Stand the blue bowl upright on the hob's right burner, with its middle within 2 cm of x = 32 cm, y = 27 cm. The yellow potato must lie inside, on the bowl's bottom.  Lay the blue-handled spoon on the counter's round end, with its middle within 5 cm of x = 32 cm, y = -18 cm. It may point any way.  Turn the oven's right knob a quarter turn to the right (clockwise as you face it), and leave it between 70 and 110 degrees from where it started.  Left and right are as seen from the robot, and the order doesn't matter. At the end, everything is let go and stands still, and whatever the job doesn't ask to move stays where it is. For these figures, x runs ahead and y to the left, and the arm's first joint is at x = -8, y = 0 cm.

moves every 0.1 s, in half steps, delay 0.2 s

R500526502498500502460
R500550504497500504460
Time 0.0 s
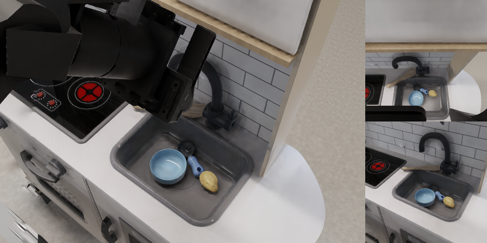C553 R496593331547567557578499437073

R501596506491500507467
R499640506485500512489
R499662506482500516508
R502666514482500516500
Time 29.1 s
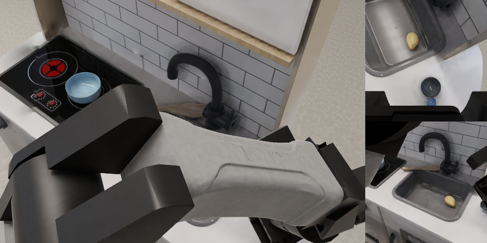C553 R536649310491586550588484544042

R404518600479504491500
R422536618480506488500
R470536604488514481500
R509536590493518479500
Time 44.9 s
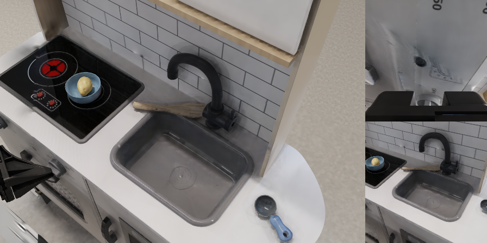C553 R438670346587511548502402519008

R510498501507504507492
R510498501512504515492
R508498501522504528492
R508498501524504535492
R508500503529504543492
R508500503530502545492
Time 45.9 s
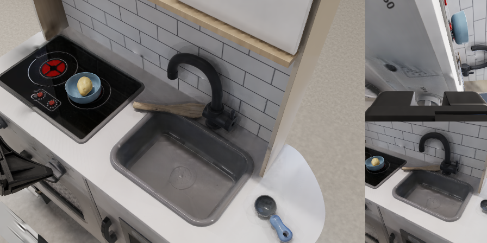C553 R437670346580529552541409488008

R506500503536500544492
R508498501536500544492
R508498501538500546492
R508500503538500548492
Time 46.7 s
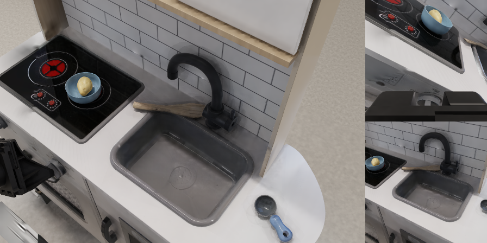C553 R437670346558544569580455461008

R506498503528504533492
R506500501523506523492
R506500503516506514492
R506500503513506506492
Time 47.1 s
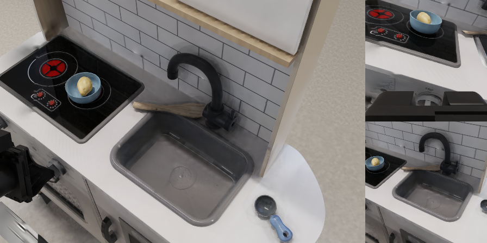C553 R437670346548545575588480456008

R506500501508506503492
R506500501508506501492
R508500501506506501492
R508500501506506501492
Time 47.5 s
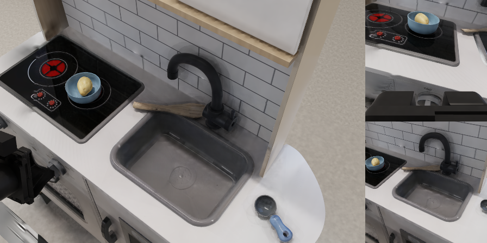C553 R437670346546544577588485455008

R506500501506506501492
R506500501504506500492
R506500501504506500492
R506500501
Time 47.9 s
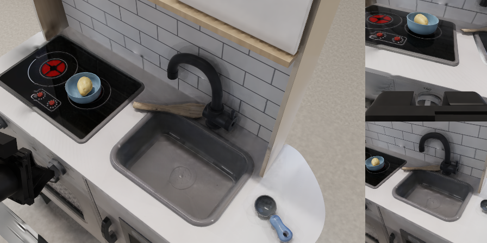C553 R437670346546543577588486455008

R506500501
R506500501
R506500501
R504500500500504498540
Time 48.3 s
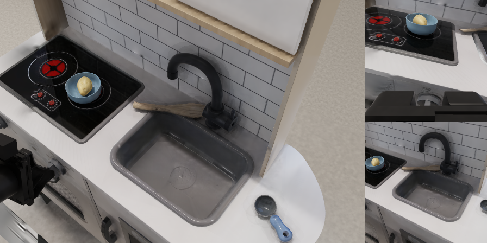C553 R437670346547543577588487454008

R504500498500504498540
R499500492500504498537
R488506485496498499515
R477490477494496501500
R470474467492494501500
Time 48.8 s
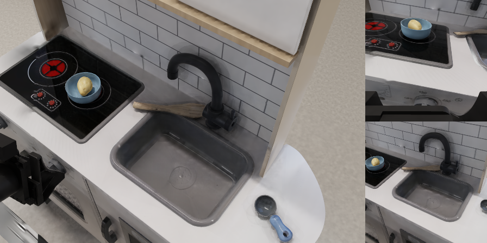C553 R439668347551539577586488450051

R469458463490492499500
R475450463486494498500
R489470459481494494500
R496490454477494491500
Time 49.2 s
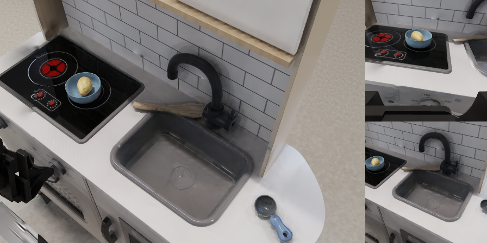C553 R434660346550536579586494449050

R503514455474494489500
R503524459472492489500
R502524466477492491500
R499520472481492494500
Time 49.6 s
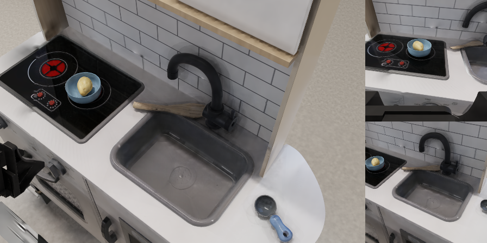C553 R433654345550536579585494448050

R495516476483492496500
R495516476483492496500
R495516478483492496500
R498516482486494498500
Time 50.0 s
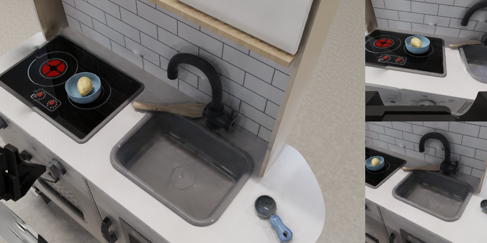C553 R434655343551537577585491448050

R498516486488494497500
R497512490492496499500
R498508496
R496502500
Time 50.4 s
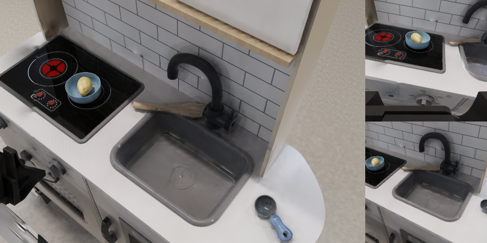C553 R434656341550541576586487451050

hold
hold
hold
hold
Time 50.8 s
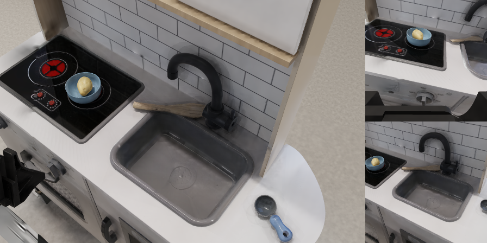C553 R433657340549542576586486452050

hold
hold
hold
hold
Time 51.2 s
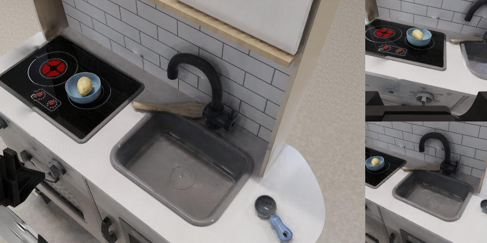C553 R433657340549542576586486452050

hold
hold
hold
hold
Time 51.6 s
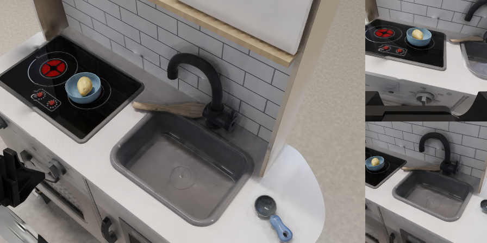C553 R433657340549542576586486452050

hold
hold
hold
hold
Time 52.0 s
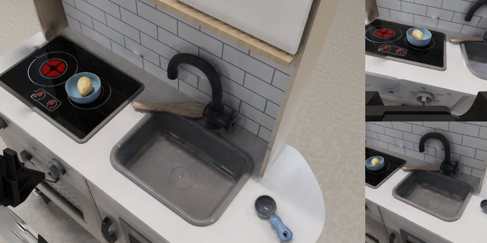C553 R433657340549542576586486452050

done
